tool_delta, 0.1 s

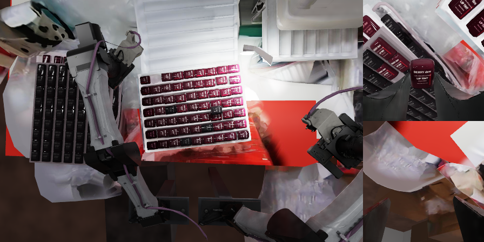R 393 658 -68, -1 100 -2, 69 2 73, 87. L -273 753 172, 4 99 14, 73 6 -68, 30. Camera 939, -6 100 4, 100 6 0

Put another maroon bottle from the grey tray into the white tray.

R500500500500500500501 L534515497499499527494
